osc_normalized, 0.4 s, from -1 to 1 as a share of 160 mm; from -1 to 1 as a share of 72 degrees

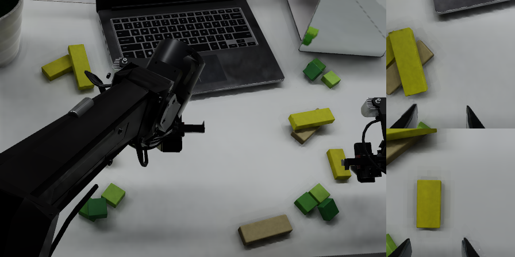R 358 -243 62, 40 4 -92, 8 -100 -1, 44. L 381 140 86, 42 0 -91, 3 -100 1, 42. Camera -8 200 708, 54 -19 -82, -7 -98 19

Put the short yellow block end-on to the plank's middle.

[0.002, -0.003, 0.003, 0.001, 0.002, 0.000, 0.02, 0.093, 0.168, -0.046, 0.001, 0.000, 0.143, 0.03]
